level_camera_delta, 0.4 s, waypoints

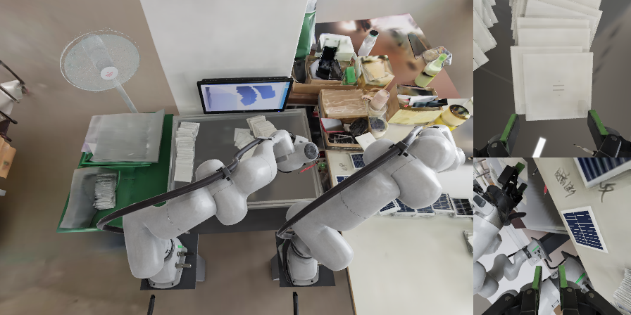R 578 1072 467, -88 47 -3, 44 80 -41, 25. L 244 1232 644, -16 90 40, 86 -7 50, 90. Camera 1246, -1 89 46, 100 1 0

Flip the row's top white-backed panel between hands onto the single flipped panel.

R500500500500500500501 L500514508500499500501
